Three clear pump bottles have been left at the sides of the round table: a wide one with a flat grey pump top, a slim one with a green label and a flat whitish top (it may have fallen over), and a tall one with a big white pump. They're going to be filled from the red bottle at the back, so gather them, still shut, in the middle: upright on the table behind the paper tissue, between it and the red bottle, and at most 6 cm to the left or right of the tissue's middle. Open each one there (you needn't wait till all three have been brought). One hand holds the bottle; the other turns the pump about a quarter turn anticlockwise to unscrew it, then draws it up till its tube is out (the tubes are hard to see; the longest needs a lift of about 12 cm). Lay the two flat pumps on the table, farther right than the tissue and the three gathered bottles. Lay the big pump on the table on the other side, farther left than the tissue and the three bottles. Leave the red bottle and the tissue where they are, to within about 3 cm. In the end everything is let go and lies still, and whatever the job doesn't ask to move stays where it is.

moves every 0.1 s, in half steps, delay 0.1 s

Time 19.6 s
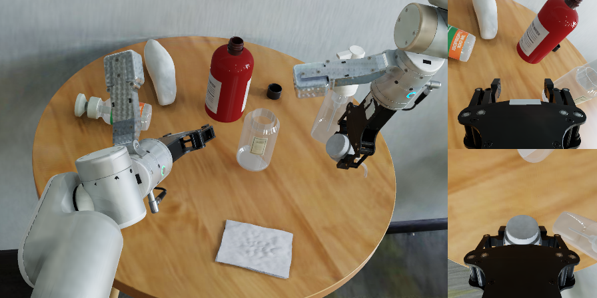C547 R568667409489598516507517402043e610575331 L506663409532551580415552501055e477620275

R498534496508492468490 L454498525483468479500
R498530496508492468490 L460498523483468479500
R498526498506494478490 L467498520483468479500
R496524496503496490490 L469496518485468479500e516492523
R500522496 L475498516485470479500e512490523
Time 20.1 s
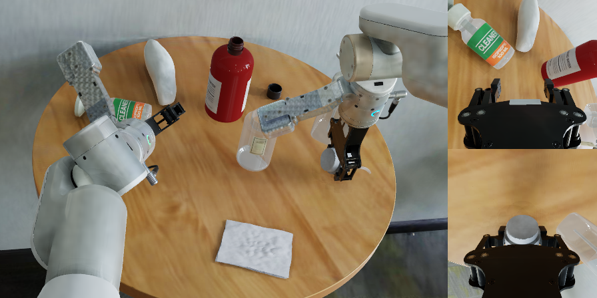C547 R568672409509597522515521403043e599577331 L495663415519558579430565469055e485619281

R502524494 L475500514483470481500
R503518492 L481498513483468479500
R505512492 L485496511485470479500
R503510492 L493498508491482487500e495490516
R503510492 L493498508491482487500e489490517
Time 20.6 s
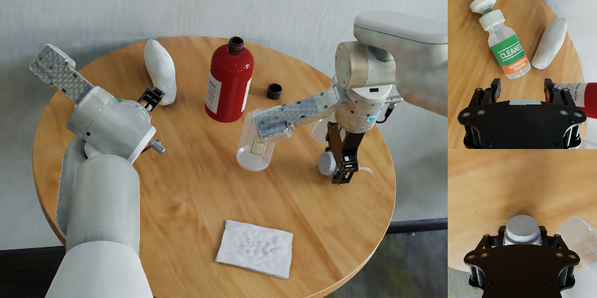C547 R568674410509597523516521404043e597578330 L490662418510566575452569446055e489616286

R503508492 L486504505487478487500
R502508494 L494498506491482489500
R502508494 L498498506491480487500
R502508494 L494502504485472481500e498482526
R501508492 L494500506483470479500e494476532
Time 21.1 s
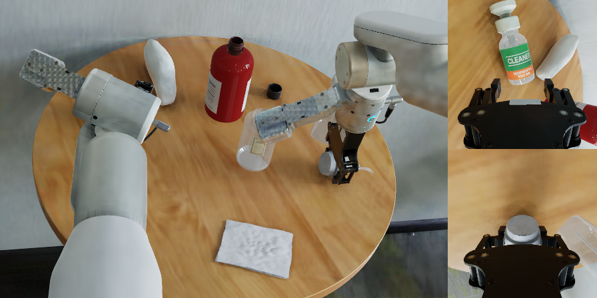C547 R568674410509597523516521403043e597578330 L487663419504573568474567430055e490613291

R501508492 L488498505483472483500
R501508492 L496498504491482489500
R500508494 L506498504498494496500
R500508494 L504502498
R500508494
